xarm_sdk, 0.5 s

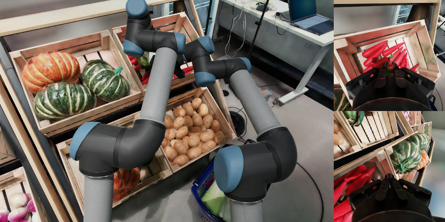R 706 288 910, 8 86 -51, -37 50 78, 1. L 856 307 981, 66 0 -75, 13 -98 12, 16. Camera -70 142 1459, 69 6 -73, 8 -100 0
right.set_servo_cartesian([706.2, 287.7, 909.7, 123.2, 21.1, -171.9])
right.set_gripper_position(11)
left.set_servo_cartesian([856.0, 306.7, 980.6, 171.2, -40.8, 13.3])
left.set_gripper_position(160)

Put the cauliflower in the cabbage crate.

right.set_servo_cartesian([683.5, 265.0, 930.3, 123.2, 24.0, -169.1])
right.set_gripper_position(0)
left.set_servo_cartesian([827.1, 295.9, 993.4, 171.1, -41.9, 16.3])
